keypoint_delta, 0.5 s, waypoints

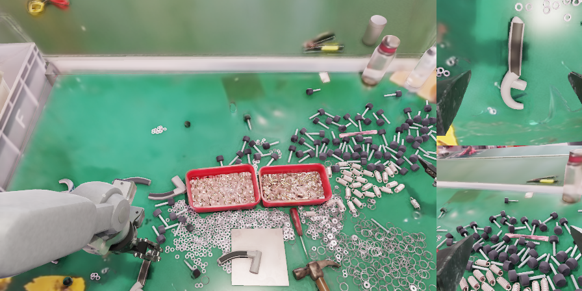R 544 686 422, -35 28 90, 93 0 36, 88. L -195 789 196, 1 100 1, 98 -1 -19, 88. Camera 904, 0 84 55, 100 0 0

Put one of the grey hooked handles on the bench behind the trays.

L497502495494501500502499496
